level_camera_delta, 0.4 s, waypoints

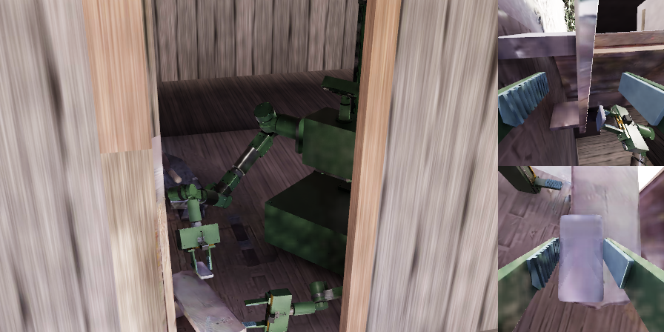R -169 1309 1827, 15 86 -49, -86 -13 -49, 52. L -6 1394 1672, -95 -12 -30, 10 -99 8, 86. Base. Camera 1512, 0 44 90, 100 0 0

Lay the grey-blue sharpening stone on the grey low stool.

R467506639495517496460 L500500500500500500500
